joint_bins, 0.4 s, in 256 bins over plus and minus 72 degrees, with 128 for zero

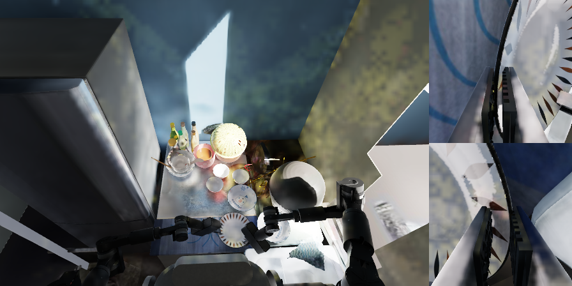R joints -21 61 -13 -112 57 61 145, 309 -199 52, 9 27 -96, -80 -55 -23, 11. L joints 44 82 -8 -95 -49 52 -87, 377 -49 49, 6 -66 -75, 8 -75 66, 5. Camera -48 8 1262, 66 -4 -75, -5 -100 1

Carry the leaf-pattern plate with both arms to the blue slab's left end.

129 148 135 133 131 140 139 0 127 110 122 111 120 132 133 0
